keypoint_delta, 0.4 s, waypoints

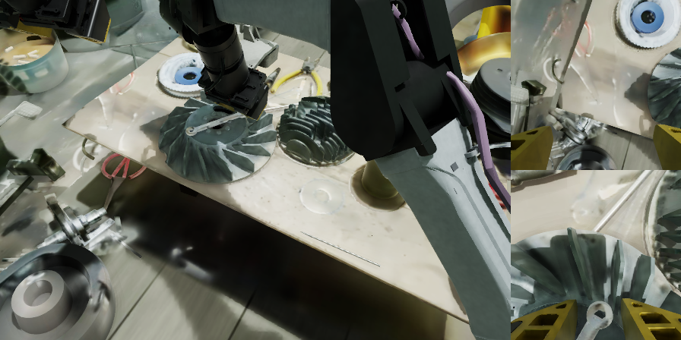R -9 422 495, 20 93 30, 86 -2 -51, 30. L -249 279 483, 9 87 48, 99 0 -17, 71. Camera 475, 2 76 65, 100 -3 0

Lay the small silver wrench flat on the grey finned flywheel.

R499476501495500502502501496 L500501499495499502504498501
